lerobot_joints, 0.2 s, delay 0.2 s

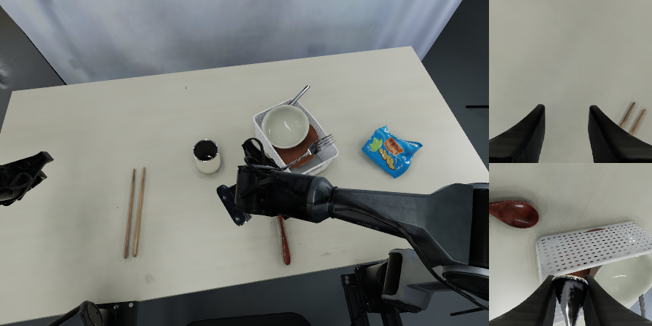R joints 62 94 -63 -32 67 -36, 237 -95 161, 44 -26 -86, 87 38 33, 18. L joints 27 74 -49 -13 44 1, 289 398 186, 49 9 -87, 48 -85 18, 30. Camera -8 -2 718, 46 -6 -89, -14 -99 0
{"right_j1.pos": 62.1, "right_j2.pos": 93.8, "right_j3.pos": -63.4, "right_j4.pos": -32.0, "right_j5.pos": 67.0, "right_j6.pos": -35.8, "right_grip.pos": 18, "left_j1.pos": 26.9, "left_j2.pos": 74.5, "left_j3.pos": -48.8, "left_j4.pos": -13.3, "left_j5.pos": 43.8, "left_j6.pos": 0.7, "left_grip.pos": 30}

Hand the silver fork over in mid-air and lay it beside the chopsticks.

{"right_j1.pos": 76.3, "right_j2.pos": 102.0, "right_j3.pos": -67.1, "right_j4.pos": -42.4, "right_j5.pos": 65.0, "right_j6.pos": -66.7, "right_grip.pos": 0, "left_j1.pos": 1.1, "left_j2.pos": 68.7, "left_j3.pos": -46.0, "left_j4.pos": -10.5, "left_j5.pos": 50.1, "left_j6.pos": -24.7, "left_grip.pos": 30}
